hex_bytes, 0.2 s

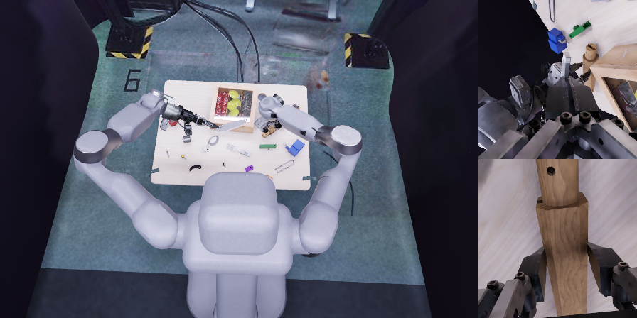R 190 1336 610, 19 97 18, -68 0 74, 40. L -95 1171 526, 87 47 -15, -31 76 57, 4. Camera 1374, 0 95 30, 100 0 0

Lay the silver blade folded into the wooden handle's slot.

803801816800800800FFE8067FA7DA8008087FFFFF
